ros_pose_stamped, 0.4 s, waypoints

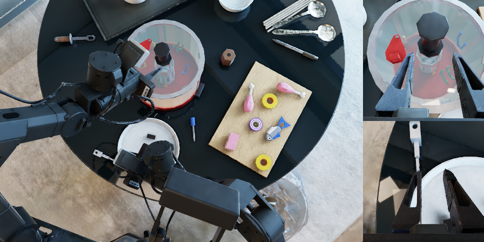R 230 184 50, 9 80 -59, 99 -11 -1, 24. L 455 174 221, 77 -28 -57, -34 -94 0, 43. Camera 239 19 960, 15 6 -99, 34 -94 0
right_pose: {position: {x: 0.2302, y: 0.1845, z: 0.0499}, orientation: {x: -0.667, y: -0.594, z: -0.334, w: 0.302}}
right_gripper: {position: 0.0239}
left_pose: {position: {x: 0.4548, y: 0.1744, z: 0.2213}, orientation: {x: 0.874, y: -0.150, z: 0.456, w: 0.080}}
left_gripper: {position: 0.0433}

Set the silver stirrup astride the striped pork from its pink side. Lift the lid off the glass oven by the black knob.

right_pose: {position: {x: 0.2163, y: 0.1956, z: 0.0439}, orientation: {x: -0.657, y: -0.605, z: -0.331, w: 0.305}}
right_gripper: {position: 0.0233}
left_pose: {position: {x: 0.4548, y: 0.1744, z: 0.2212}, orientation: {x: 0.874, y: -0.150, z: 0.455, w: 0.080}}
left_gripper: {position: 0.0427}
